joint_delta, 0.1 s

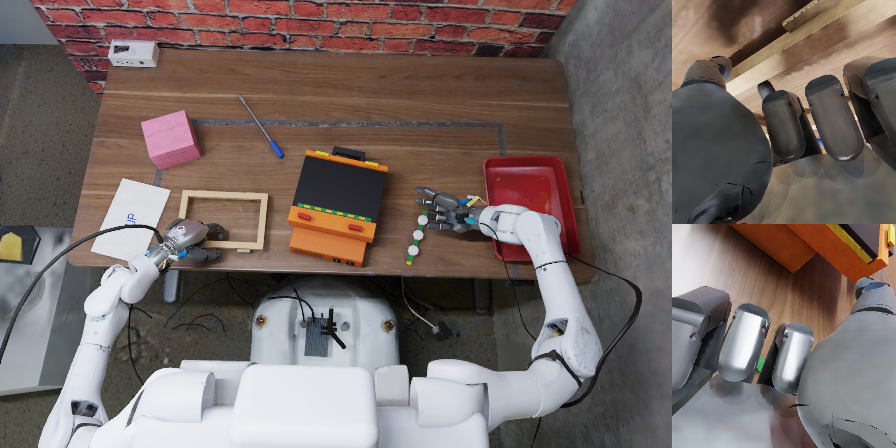R joints -46 -65 -16 -92 100 -59 -15, 520 -252 93, 40 90 -17, 7 15 99, 61, tips -26 -121 250, -25 -196 252, -3 -137 150, 18 -140 143, 34 -152 127. L joints 91 48 -16 -107 32 -22 -7, 388 292 30, 1 -40 -91, 100 2 0, 29, tips -46 146 237, -44 183 237, -19 146 142, 0 150 132, 19 159 122. Camera 29 -29 1306, 32 0 -95, 3 -100 1

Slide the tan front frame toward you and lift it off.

R500500500500500500500501t500500500 L502500497497498500499505t500499500i500501500
